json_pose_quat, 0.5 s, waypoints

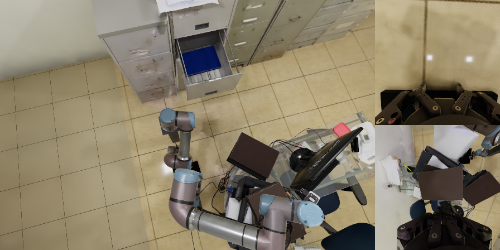R 480 -413 1335, 28 -24 -93, -1 97 -25, 1. L 38 -7 5, 0 -8 -100, 100 4 0, 87. Camera 39 -107 2306, 6 23 -97, 97 -26 0
{"right": {"position": [0.480, -0.413, 1.335], "rotation": [0.141, -0.021, 0.982, -0.123], "gripper": 0.001}, "left": {"position": [0.038, -0.007, 0.005], "rotation": [0.030, 0.693, 0.719, -0.028], "gripper": 0.087}}

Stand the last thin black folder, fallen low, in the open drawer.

{"right": {"position": [0.480, -0.413, 1.334], "gripper": 0.000}, "left": {"position": [0.037, -0.040, 0.005], "rotation": [0.030, 0.693, 0.720, -0.032], "gripper": 0.088}}
